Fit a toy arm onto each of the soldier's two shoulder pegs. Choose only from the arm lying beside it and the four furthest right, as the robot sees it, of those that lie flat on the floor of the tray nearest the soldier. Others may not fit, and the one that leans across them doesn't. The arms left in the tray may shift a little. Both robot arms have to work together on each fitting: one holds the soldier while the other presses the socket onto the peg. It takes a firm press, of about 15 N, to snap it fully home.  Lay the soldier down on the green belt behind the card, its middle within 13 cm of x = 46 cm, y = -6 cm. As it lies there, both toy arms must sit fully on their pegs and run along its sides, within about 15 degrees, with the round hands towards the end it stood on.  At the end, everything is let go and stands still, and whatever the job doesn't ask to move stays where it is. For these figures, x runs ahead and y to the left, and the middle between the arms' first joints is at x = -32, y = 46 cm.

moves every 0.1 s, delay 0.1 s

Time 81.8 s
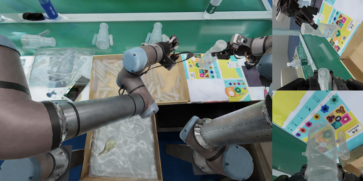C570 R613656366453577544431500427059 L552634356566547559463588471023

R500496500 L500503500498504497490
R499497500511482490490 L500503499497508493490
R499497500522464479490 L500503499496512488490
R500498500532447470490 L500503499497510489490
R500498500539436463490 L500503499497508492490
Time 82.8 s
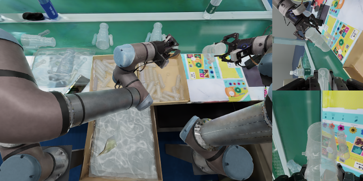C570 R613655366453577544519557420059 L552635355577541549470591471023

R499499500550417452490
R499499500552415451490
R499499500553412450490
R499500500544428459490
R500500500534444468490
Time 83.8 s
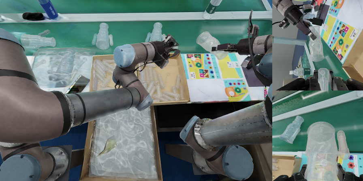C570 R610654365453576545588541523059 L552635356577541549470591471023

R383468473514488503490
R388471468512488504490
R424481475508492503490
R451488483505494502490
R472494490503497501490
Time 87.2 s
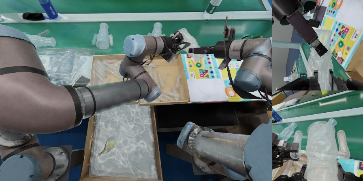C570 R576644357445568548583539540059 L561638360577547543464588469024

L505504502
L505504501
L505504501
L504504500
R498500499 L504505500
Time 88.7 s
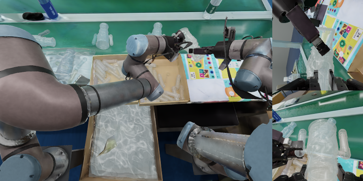C570 R576645357445568548583539539059 L564638362577547544464588469024

R497499500 L503505497
R497499500 L503505497
R497499500 L503505497
R497499500 L503505497
R497499500 L503505497
R497499500 L503505497
R497499500 L503505497
R497499500 L503505497
R497499500 L503505497
R497499500 L499503496499500500527
R497499500 L496501494499500500527
R497499500 L496501494499500500527
R497499500 L496501495499500501527
L497501496499500501522
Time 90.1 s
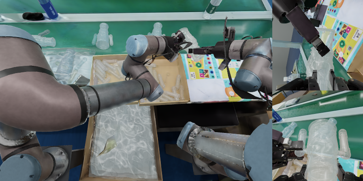C570 R575645357445568548583539540059 L563638361577547543464588469044

L493497497500500500506
L489495496
L485492494
L487492495
L485491494
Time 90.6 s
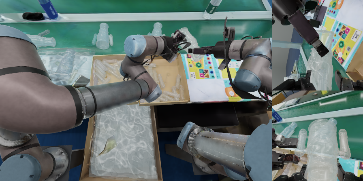C570 R575644357445568548583539540059 L561637360577547543464588469050

L485490494
L483489493
L486491494
L489495495
L493498497
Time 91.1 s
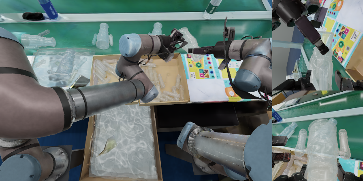C570 R575644357445568548583539540059 L557633358577546543464588469050

L496500498
L497501499
L498502500
L499502500
hold
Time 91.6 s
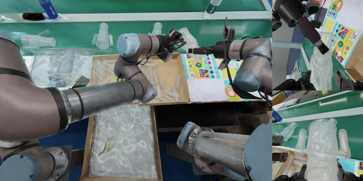C570 R575644357445568548583539540059 L556633358577547543464588469050

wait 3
R503501504
R512503516502499498490
R524509534505497495490
R540516556508496492490
R554527575511495489490
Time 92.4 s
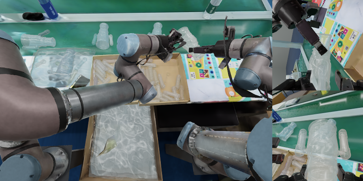C570 R578646361445568549583537542059 L556633358577547543464588469050

R566541590513494486490
R573555599515493484490
R558547578512494487490
R559558578512494486490
R558566575512494486490
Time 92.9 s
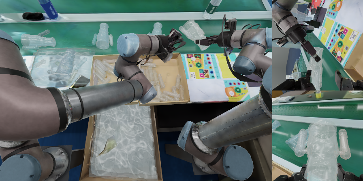C570 R597659387451568554584519551059 L556633358577547543464588469050

R559576575512494485490
R556580570512495486490
R548575558510495487490
R536560543508496490490
R523541527505498493490
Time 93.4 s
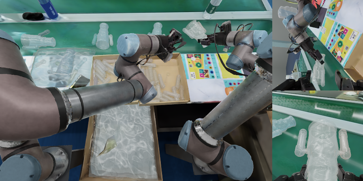C570 R613680407458568560582501557059 L556633358577547543464588469050

R514524516503499496490
R508512508
R504506504
R503502502
R502501501
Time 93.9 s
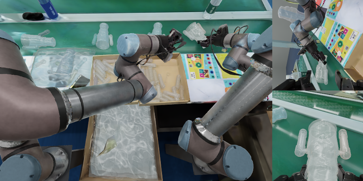C570 R616686411459568561582497557059 L556633358577547543464588469050

hold
hold
R501499500500500500528
R500499500500500500528
R500499500500500500528
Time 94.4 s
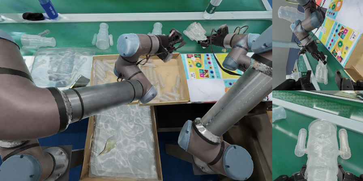C570 R616687411460568561582497557059 L556633358577547543464588469050

R499499500500500500528
R500493498500500500523
R501487497500500500507
R502485496
R503482495
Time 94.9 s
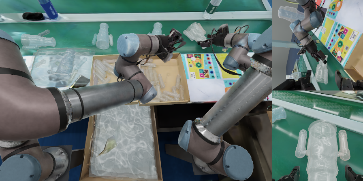C570 R617685411460568561582497557087 L556633358577547543464588469050

R503480495
R503481495
R503480495
R503479494
R503481495
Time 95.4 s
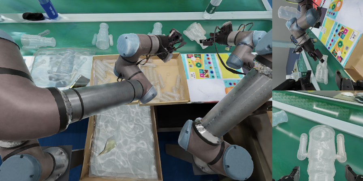C570 R618679409460568561582497557087 L556633358577547543464588469050

R503480494
R503479494
R502480495
R502485496
R501490497
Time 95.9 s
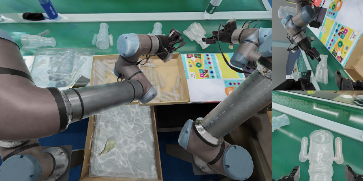C570 R619674408460568561582497557087 L556633358577547543464588469050

R500494498
R500497499
hold
hold
hold
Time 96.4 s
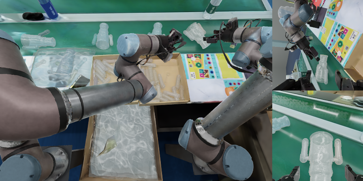C570 R619672407460568561582497557087 L556633358577547543464588469050

hold
hold
hold
hold
hold
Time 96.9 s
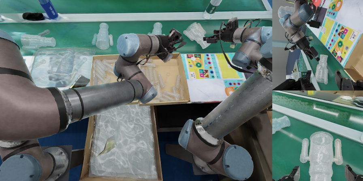C570 R619672407460568561582497557087 L556633358577547543464588469050

hold
hold
hold
hold
hold
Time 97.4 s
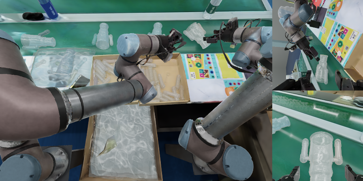C570 R619672407460568561582497557087 L556633358577547543464588469050

done
